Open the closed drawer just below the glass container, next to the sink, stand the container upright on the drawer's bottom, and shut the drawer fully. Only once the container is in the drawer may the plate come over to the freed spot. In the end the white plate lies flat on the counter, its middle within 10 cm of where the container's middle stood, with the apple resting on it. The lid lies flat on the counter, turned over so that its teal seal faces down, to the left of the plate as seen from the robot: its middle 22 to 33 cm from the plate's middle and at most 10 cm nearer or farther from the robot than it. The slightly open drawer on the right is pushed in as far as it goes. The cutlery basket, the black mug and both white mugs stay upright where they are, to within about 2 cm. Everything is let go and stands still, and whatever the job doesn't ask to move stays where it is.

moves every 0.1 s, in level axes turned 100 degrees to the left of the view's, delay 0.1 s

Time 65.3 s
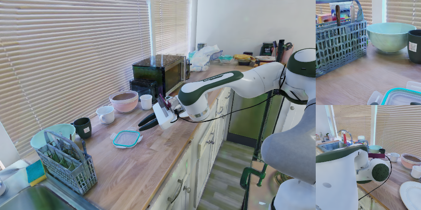C529 R511592400498543590600504501034e458530251

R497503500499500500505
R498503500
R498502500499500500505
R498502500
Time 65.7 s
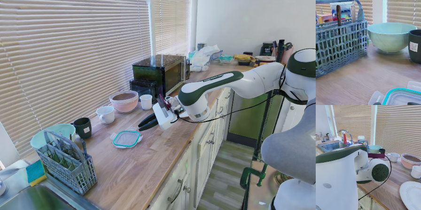C529 R510592400498543590600504501028e458530250

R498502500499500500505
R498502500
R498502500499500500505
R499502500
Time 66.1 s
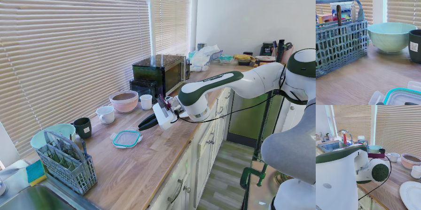C529 R510592400497543590600504501022e458530250

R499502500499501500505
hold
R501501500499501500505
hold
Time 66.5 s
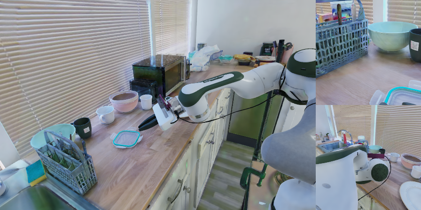C529 R510593400498544590600504501016e458531250

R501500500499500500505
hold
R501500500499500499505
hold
